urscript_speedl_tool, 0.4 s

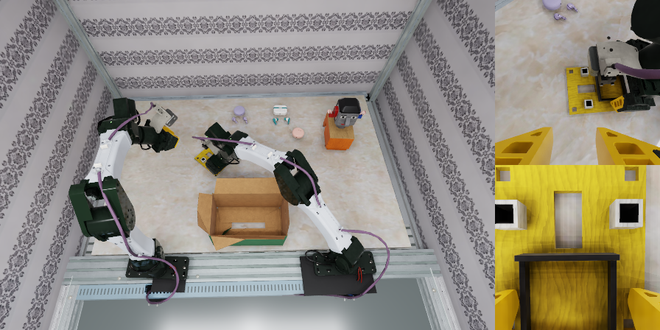R -123 938 548, -31 91 27, 66 0 75, 76. L -265 758 541, 56 70 45, 67 -7 -74, 29. Camera 956, -1 87 49, 100 1 0

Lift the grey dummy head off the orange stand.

speedl(in_tool([-0.083, 0.114, -0.133, -0.09, 0.11, 0.19]), a=5) # right
rq_move(67) # right
speedl(in_tool([0.029, 0.022, 0.041, -0.15, -0.13, 0.13]), a=5) # left
rq_move(172) # left
